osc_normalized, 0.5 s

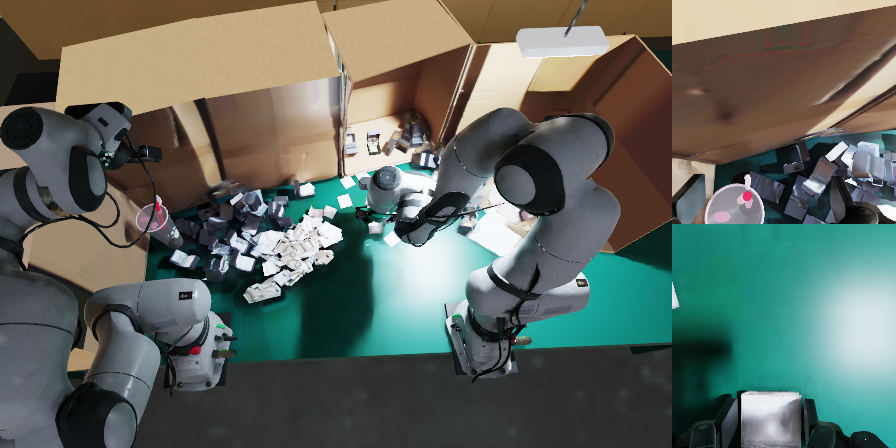R 333 -136 23, 14 -1 -99, -4 -100 0, 52. L 350 470 394, 47 -2 -88, 3 -100 4, 89. Camera -219 4 1156, 44 -1 -90, -4 -100 -1

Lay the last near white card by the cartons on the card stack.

[0.065, 0.065, 0.108, 0.010, 0.006, 0.038, -0.15, 0.000, 0.000, 0.000, 0.000, 0.000, 0.000, -1.00]
